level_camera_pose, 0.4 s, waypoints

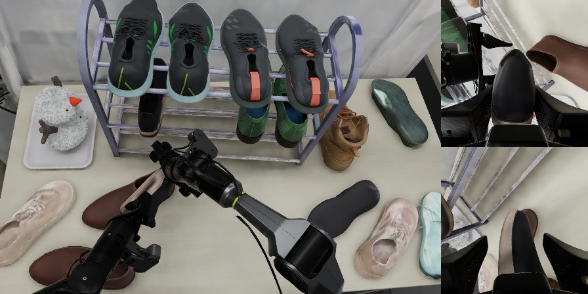R -49 867 357, -24 90 35, 67 42 -61, 83. L -115 820 248, 29 48 83, -57 78 -25, 55. Camera 1046, 8 90 44, 100 -9 0
R488717339476590535567542439083 L471705312529548583443578475055

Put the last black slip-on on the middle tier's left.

R490711336477591534568540439084 L472703312530546583444580476013
